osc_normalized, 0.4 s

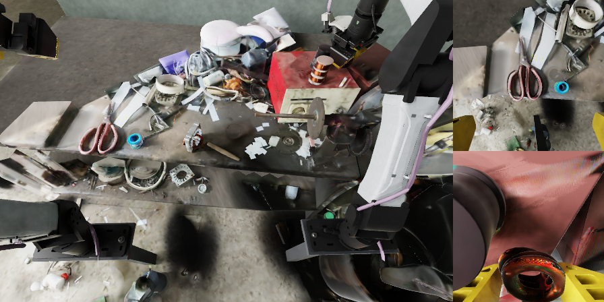R 442 -364 166, 6 -10 -99, 52 -84 11, 43. L 272 346 307, 45 -3 -89, -3 -100 2, 94. Camera -86 -7 547, 52 -2 -85, -2 -100 1

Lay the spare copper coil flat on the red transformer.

[-0.003, 0.001, 0.000, 0.000, 0.000, 0.000, 1.00, 0.000, 0.000, 0.000, 0.000, 0.000, 0.000, -1.00]
